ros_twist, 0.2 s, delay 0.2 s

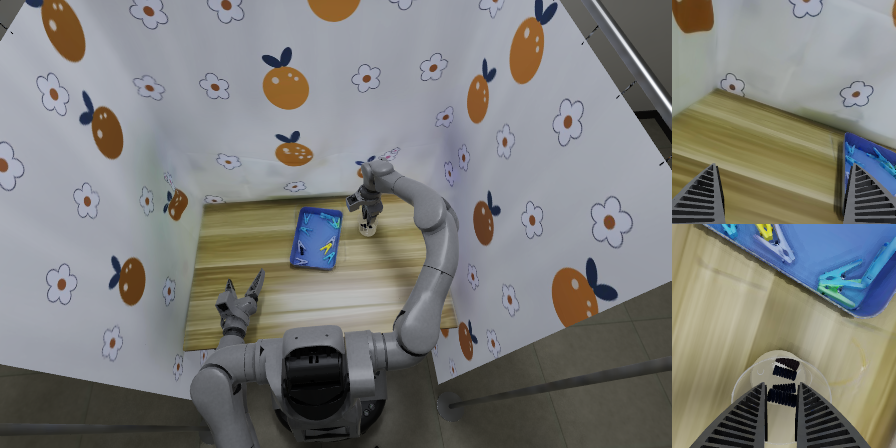R 586 -212 70, 0 1 -100, 95 31 1, 28. L 345 253 153, 92 -3 -40, 11 -95 31, 119. Camera -146 -44 1385, 48 -3 -88, -8 -100 -1

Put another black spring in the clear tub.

right_twist: {linear: {x: 0.002, y: 0.000, z: -0.022}, angular: {x: 0.00, y: 0.00, z: 0.00}}
right_gripper: {position: 0.023}
left_twist: {linear: {x: 0.000, y: 0.000, z: 0.000}, angular: {x: 0.00, y: 0.00, z: 0.00}}
left_gripper: {position: 0.119}
